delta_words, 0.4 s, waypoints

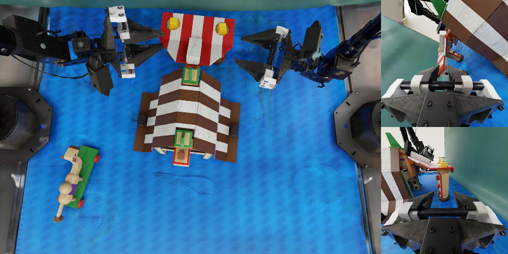R 139 611 325, -96 0 28, 28 1 96, 57. L -73 539 310, 97 15 20, -4 88 -47, 20. Camera 678, 0 98 20, 100 0 0

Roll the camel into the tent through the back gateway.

R left 1 up 3 near 3 ccw 1 open 1 L left 22 up 2 near 6 tipaway 0 close 1
